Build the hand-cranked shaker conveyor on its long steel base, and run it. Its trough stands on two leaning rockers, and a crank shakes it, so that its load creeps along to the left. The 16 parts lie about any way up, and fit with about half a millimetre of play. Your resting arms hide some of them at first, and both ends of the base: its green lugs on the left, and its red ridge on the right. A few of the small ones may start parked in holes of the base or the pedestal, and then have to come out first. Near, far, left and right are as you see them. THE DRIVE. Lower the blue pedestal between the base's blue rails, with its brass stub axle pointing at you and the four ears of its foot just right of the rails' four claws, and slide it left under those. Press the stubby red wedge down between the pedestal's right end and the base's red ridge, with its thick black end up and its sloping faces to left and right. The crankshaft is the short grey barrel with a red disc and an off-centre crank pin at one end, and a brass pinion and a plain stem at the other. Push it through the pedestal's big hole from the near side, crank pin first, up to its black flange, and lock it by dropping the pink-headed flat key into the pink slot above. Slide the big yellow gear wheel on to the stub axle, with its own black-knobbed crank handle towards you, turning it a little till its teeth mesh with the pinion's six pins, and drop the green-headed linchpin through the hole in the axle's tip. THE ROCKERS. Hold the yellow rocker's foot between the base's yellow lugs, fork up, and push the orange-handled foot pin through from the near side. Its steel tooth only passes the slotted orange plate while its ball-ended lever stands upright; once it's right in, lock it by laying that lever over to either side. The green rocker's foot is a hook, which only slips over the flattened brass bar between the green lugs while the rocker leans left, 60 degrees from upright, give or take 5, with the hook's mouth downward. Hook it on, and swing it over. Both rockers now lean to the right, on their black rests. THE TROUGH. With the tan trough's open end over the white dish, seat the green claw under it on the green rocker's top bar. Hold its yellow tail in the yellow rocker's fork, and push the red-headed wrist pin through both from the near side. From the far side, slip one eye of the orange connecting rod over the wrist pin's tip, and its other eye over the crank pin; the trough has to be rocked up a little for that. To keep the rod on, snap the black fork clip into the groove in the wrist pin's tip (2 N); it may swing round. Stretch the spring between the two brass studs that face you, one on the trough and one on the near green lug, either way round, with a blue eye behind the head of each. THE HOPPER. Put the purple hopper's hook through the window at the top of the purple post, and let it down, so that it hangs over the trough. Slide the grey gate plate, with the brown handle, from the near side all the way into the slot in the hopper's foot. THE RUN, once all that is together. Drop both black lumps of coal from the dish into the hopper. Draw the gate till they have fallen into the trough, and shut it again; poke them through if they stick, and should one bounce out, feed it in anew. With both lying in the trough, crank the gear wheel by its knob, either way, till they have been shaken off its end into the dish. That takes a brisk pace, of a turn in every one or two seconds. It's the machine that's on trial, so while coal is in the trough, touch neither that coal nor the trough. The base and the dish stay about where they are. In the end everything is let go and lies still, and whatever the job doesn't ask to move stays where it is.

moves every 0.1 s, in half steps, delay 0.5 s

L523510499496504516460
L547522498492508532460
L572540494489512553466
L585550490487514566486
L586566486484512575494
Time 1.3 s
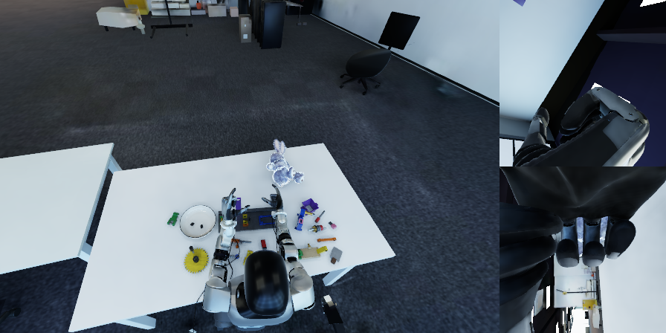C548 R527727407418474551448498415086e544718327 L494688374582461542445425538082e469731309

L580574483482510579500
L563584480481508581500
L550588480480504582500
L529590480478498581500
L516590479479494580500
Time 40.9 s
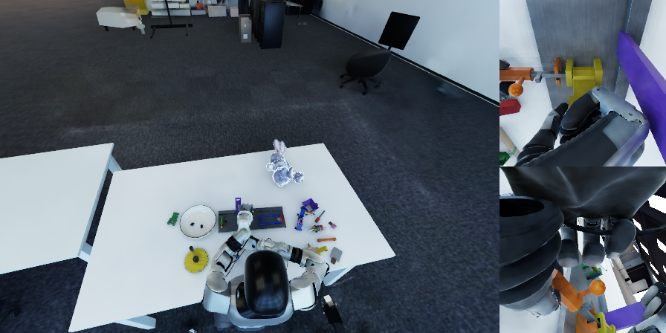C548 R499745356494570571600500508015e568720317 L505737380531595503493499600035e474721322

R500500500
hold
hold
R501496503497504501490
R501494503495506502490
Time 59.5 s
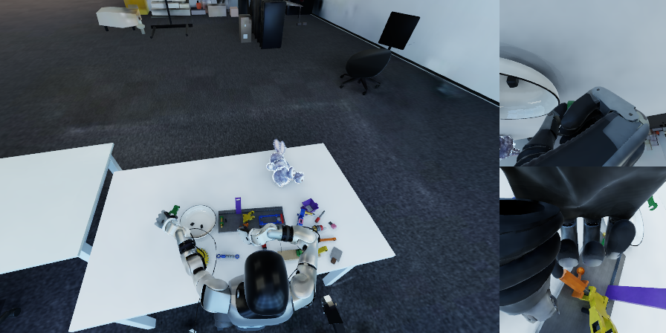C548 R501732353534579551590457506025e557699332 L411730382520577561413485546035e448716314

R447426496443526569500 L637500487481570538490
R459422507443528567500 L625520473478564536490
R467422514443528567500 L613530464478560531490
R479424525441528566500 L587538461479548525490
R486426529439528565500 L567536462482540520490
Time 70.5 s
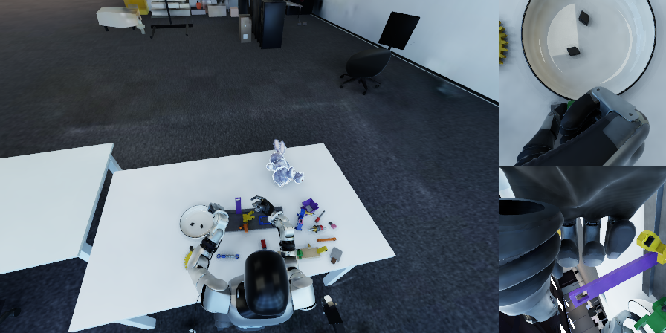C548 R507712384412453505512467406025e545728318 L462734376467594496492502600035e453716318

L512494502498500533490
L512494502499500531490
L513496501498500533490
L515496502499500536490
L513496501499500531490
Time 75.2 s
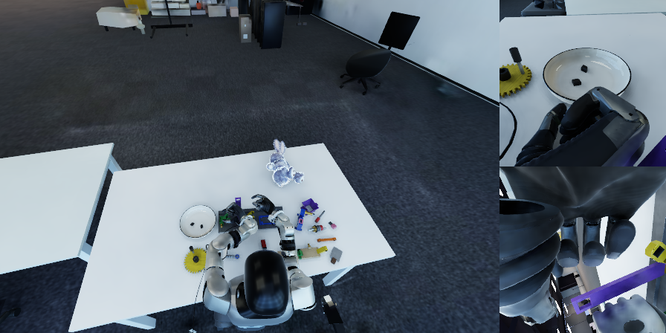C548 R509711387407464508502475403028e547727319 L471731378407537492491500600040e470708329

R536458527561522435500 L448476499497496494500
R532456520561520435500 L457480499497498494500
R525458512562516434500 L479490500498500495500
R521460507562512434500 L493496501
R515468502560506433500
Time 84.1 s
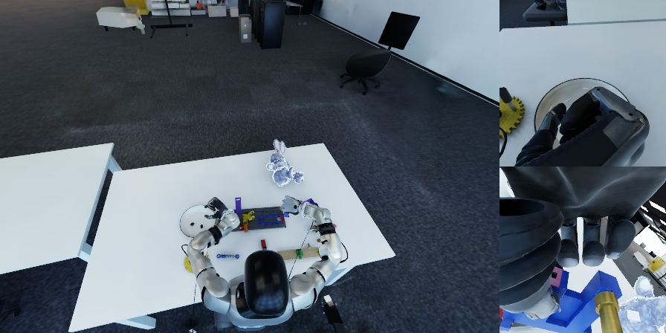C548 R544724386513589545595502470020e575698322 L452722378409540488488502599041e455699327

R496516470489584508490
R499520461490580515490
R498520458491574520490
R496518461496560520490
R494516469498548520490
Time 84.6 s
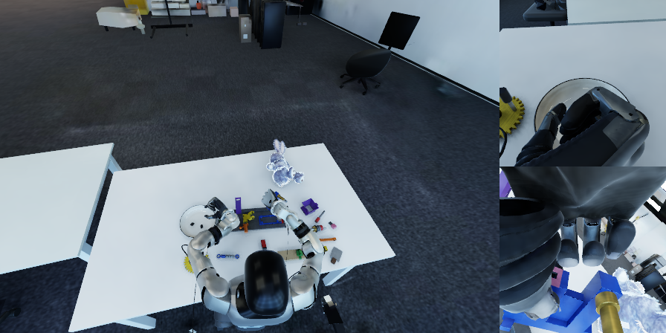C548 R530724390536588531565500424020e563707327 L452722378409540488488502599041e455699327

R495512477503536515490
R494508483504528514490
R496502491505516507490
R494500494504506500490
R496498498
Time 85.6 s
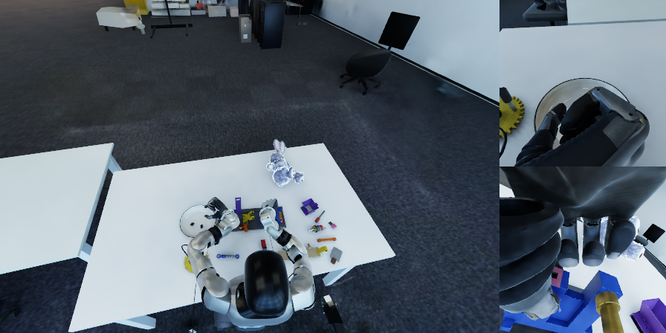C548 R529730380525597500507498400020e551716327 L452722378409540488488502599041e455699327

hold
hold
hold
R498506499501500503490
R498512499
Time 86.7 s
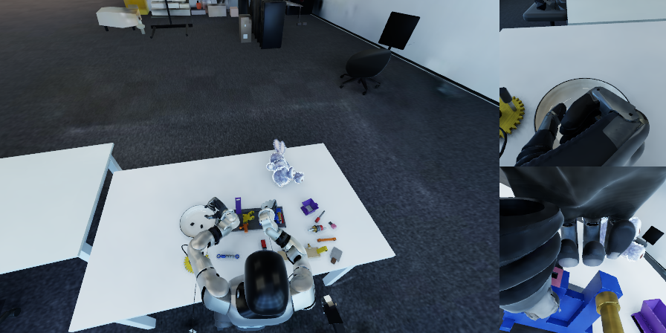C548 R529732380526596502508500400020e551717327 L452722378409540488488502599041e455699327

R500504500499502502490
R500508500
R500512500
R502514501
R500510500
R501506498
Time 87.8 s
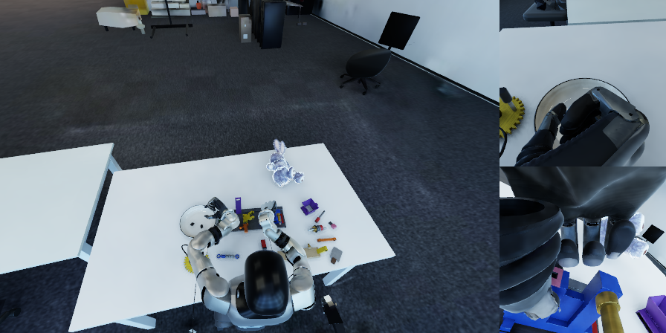C548 R528734380525597502507500400020e551718326 L452722378409540488488502599041e455699327

R502508501497500501490
R501510503
R499512502495500502490
R499508502
R499506502
R500500500500500500490
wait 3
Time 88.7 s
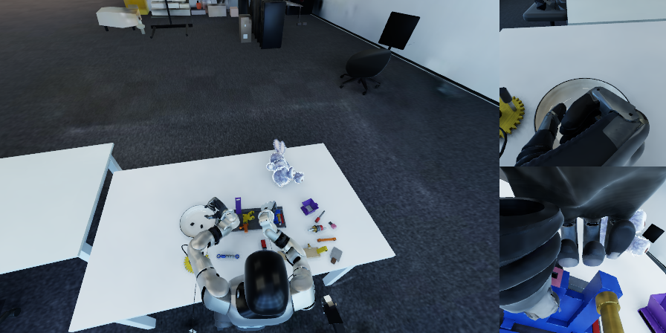C548 R529735380526597501507499400020e550719326 L452722378409540488488502599041e455699327

R500500500500500500519
R500500500500500500519
R500500500500500500515
hold
hold
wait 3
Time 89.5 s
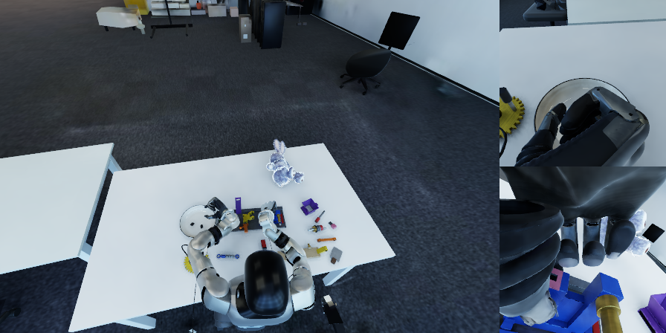C548 R529735380525597501507499400030e550718326 L452722378409540488488502599041e455699327

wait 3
R500488500
R500474500
R500458500
R500450500
R509448509507486492500
R519450520517472482500
R520448522526450473500
R512446520529436468500
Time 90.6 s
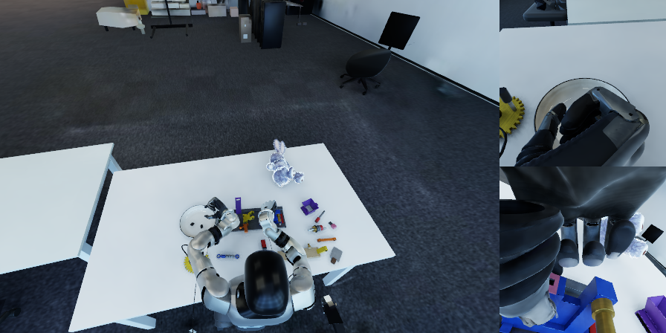C548 R529730380526596501506500400031e552716327 L452722378409540488488502599041e455699327

R495458504526426469500
R482472490521422470500
R469490469513418473500
R463500455507416474500
R457522433500414479500
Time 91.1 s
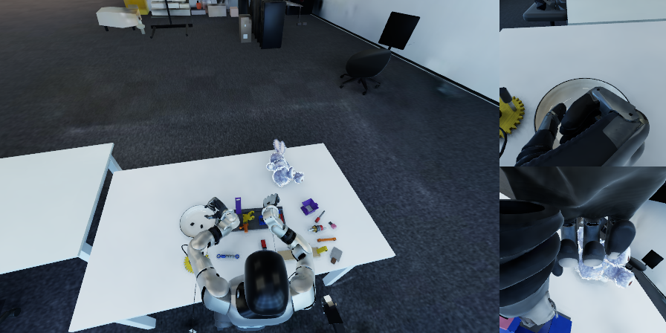C548 R533720384538590522530511405031e559712327 L452722378409540488488502599041e455699327

R458538420494414483500
R458556402484416487500
R461566389478418490500
R468576384473428494500
R476578386470436497500
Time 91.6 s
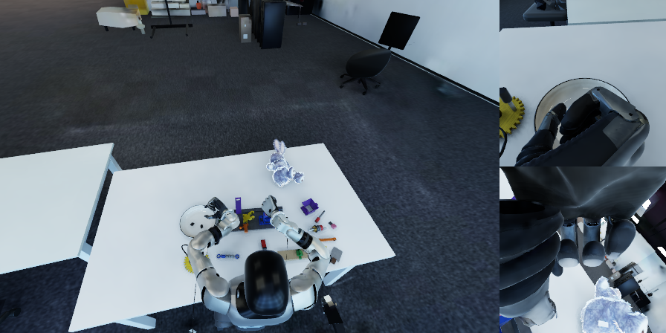C548 R528719376531577555584506446031e574708320 L452722378409540488488502599041e455699327

R486566405472450501500
R494556424477462501500
R500544443483474502500
R501538453486480501500
R503522474491490500500
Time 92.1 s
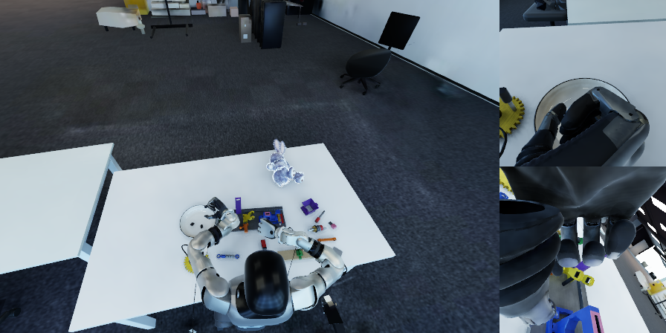C548 R521734353505586551600496498031e582707311 L452722378409540488488502599041e455699327

R502512488496496500500
R504504497
R504502497
R503502499
R503502499
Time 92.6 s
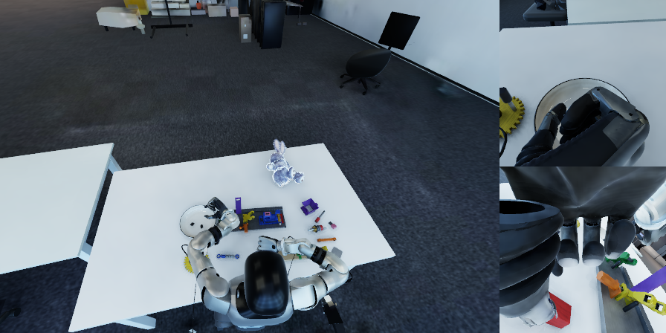C548 R520742343496590542599498515031e584707308 L452722378409540488488502599041e455699327

hold
hold
hold
hold
hold
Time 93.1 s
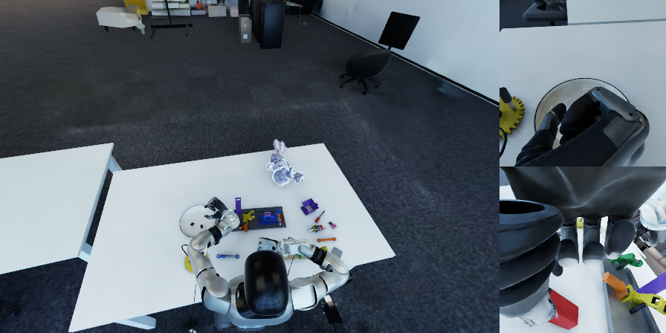C548 R521743342495591542599498516031e584708307 L452722378409540488488502599041e455699327

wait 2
R502506501
R502512501497502501500
R501516503
R500516504498502499500
R498518504
R498518504
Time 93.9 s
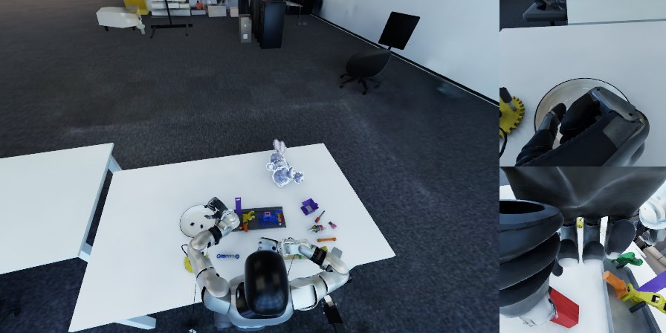C548 R521743342496591541599498515031e584708307 L452722378409540488488502599041e455699327

R497518505
R497518505
R498518504
R499514502
R497506501
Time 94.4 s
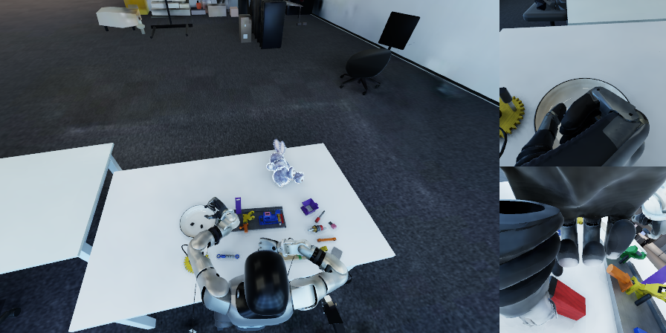C548 R521746343497592539599498514031e583709307 L452722378409540488488502599041e455699327

R496502500
R496500500
hold
hold
hold
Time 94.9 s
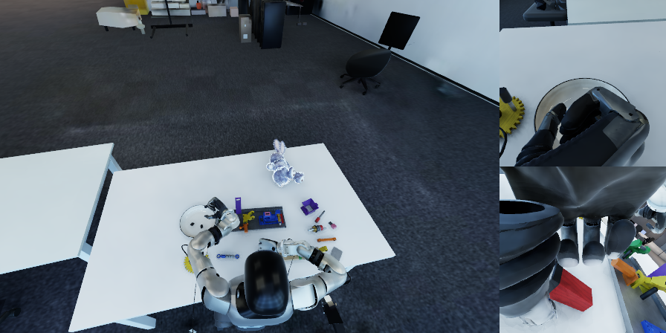C548 R521749343497592539599498513031e583711307 L452722378409540488488502599041e455699327

hold
R500500500502500501488
R500500500502500501488
R498500499500500500494
hold
R501502498500500500479
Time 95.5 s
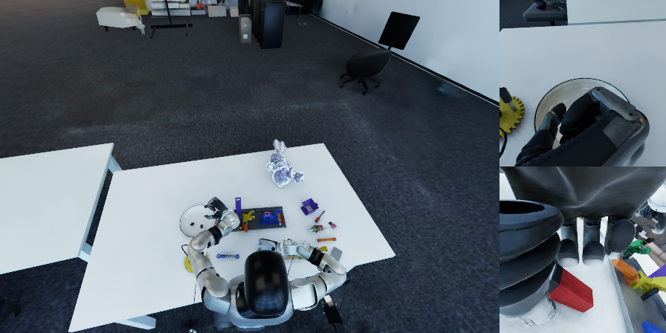C548 R521749343497592540599498514031e582711307 L452722378409540488488502599041e455699327

R501502498500500500479
R500500500500500500485
R502500501500500500485
R502500501500500500485
R502488501
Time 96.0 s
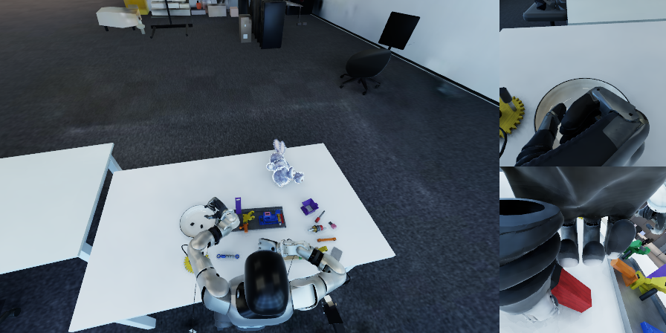C548 R521749344497591540599498513019e582711307 L452722378409540488488502599042e455699327

R502476501
R500454500
R498440499
R498456499
R496478498
R498496499
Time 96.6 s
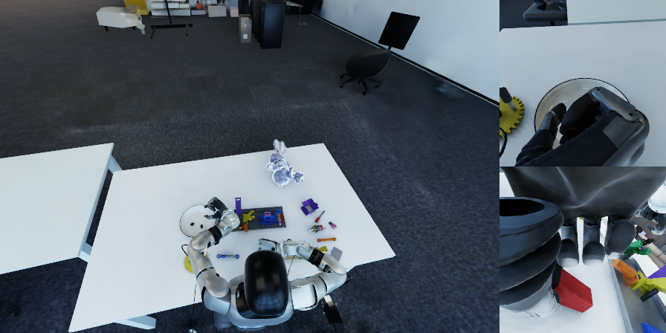C548 R521748344497591541599497514018e583710307 L452722378409540488488502599042e455699327

R497496501
R497496501
R497496501
hold
hold
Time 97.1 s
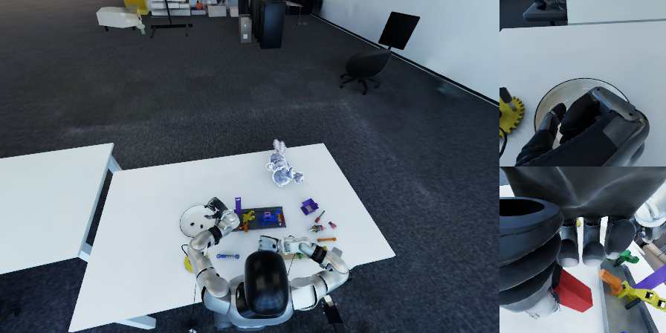C548 R521741343497591540599497514018e584707308 L452722378409540488488502599042e455699327

hold
hold
hold
R497472519502510508490
R490444538505520516490
R492410564505536528490
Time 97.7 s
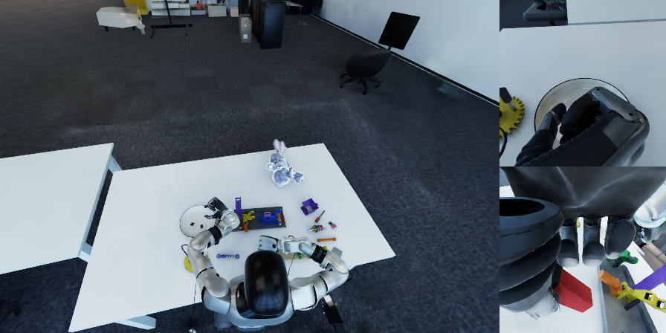C548 R521741344496591540599498514018e584706309 L452722378409540488488502599042e455699327

R499392580502546533490
R522384592494560540490
R540384597488568543490
R565402593475572546490
R581418588467572548490
R592446574457566549490
R595462564451562551490
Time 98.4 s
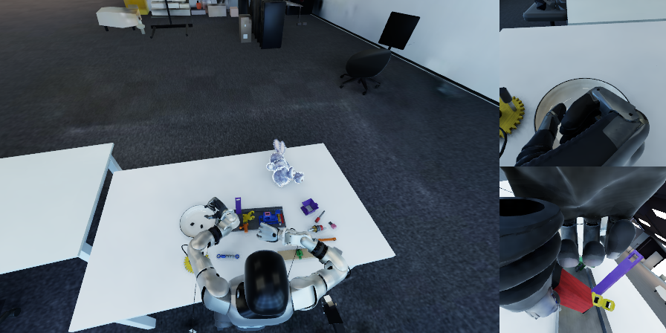C548 R520723356491589544598516489018e583704311 L452722378409540488488502599042e455699327

R590486548445554554490
R584498537443550558490
R571518528443542562490
R562532520442536564490
R545546513444530568490
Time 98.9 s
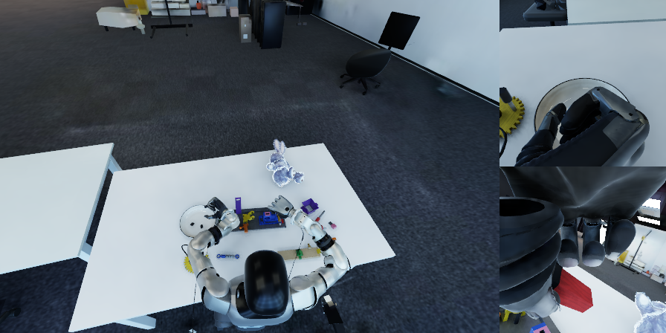C548 R535708374479594527571534438018e583701313 L452722378409540488488502599042e455699327

R535552510446526569490
R516564509449524572490
R505570507450524573490
R492568507459522566490
R482562508467520560490
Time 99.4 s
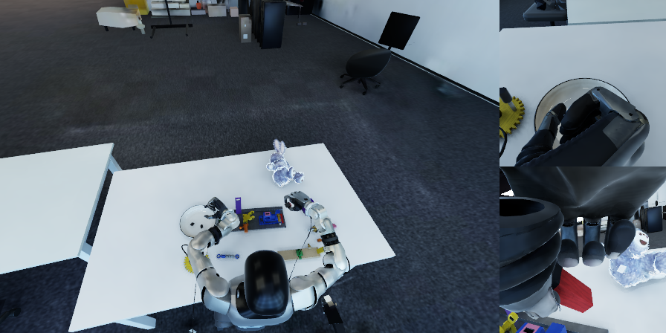C548 R550714379438578496531520407018e581705313 L452722378409540488488502599042e455699327

R483552506479514539490
R488544505487510523490
R496534503496506507490
R496532503
R499520502
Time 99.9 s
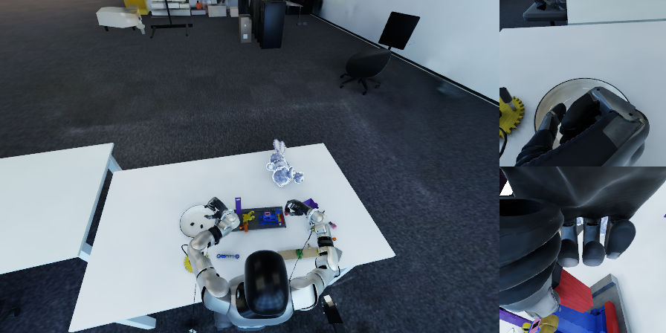C548 R548728380409539488513500401018e577713314 L452722378409540488488502599042e455699327

R500512500
hold
hold
hold
R495502497
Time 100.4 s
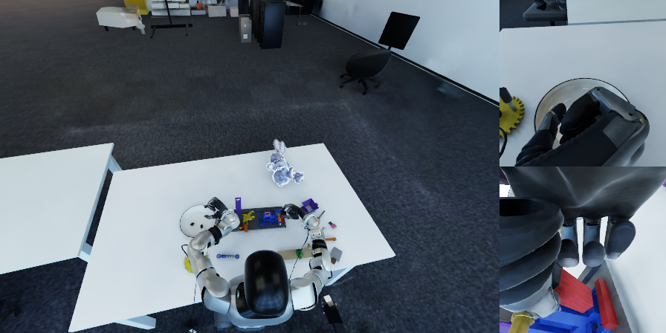C548 R546736381404527492507495400018e573717315 L452722378409540488488502599042e455699327

R490502497
R489502499
R491502500
R489504499501500498490
R488504498
R488502498502500496490
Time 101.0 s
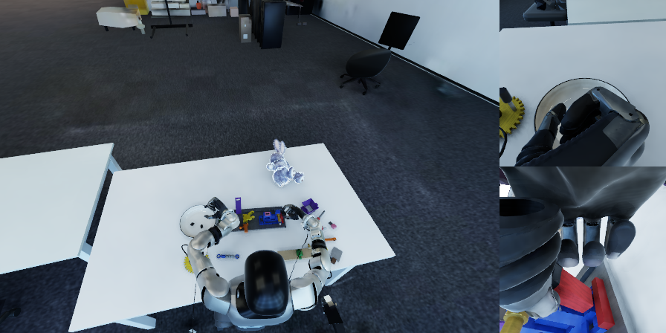C548 R545736381404528491508496400018e573718315 L452722378409540488488502599042e455699327

R485502498
R483502498
R488504498
R490504497
R494504499
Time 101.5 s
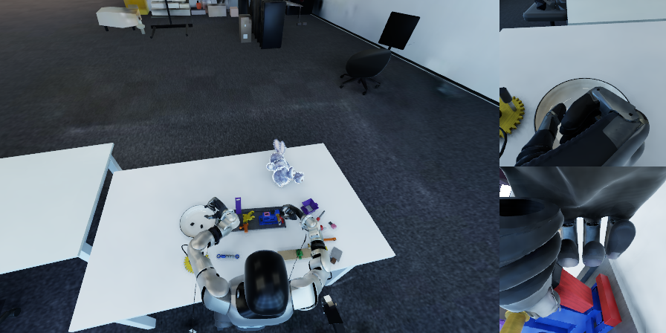C548 R543736381405529492507497400018e573718314 L452722378409540488488502599042e455699327

R496504498
R496504498
hold
hold
hold
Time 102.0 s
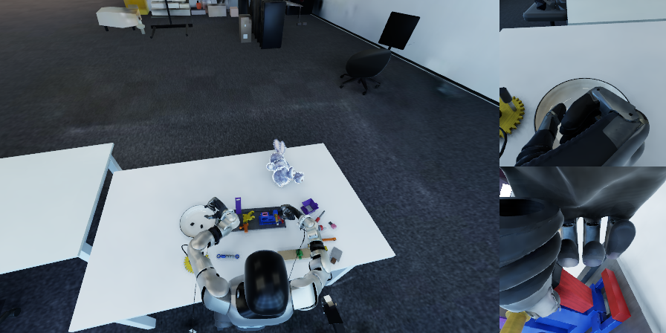C548 R541736381405530492507497400018e573719314 L452722378409540488488502599042e455699327

hold
R500500500502500492490
R503500499502502483490
R504498500503500479490
R509498500502502476490
R511498504502502476490
R511498504503502474490
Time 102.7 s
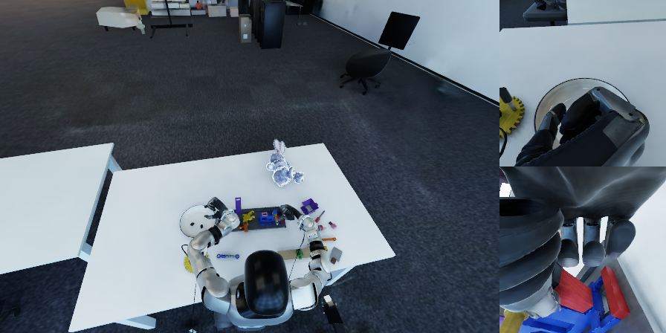C548 R541736381405531492507497400018e573719313 L452722378409540488488502599042e455699327

R510500503502502483490
R510500503500502491490
R508500502
R510500503
R510500503
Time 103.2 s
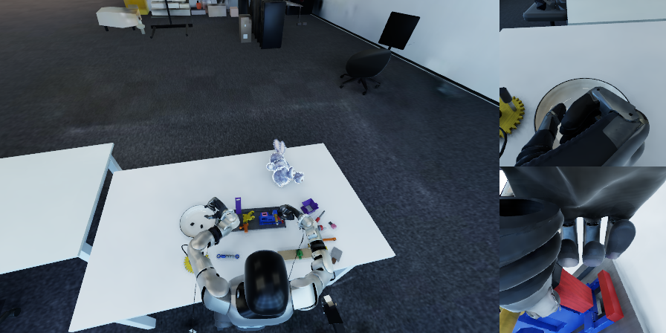C548 R541736380411546492508497400018e575717313 L452722378409540488488502599042e455699327

R510500503
R508500502
R504500502
hold
hold
hold
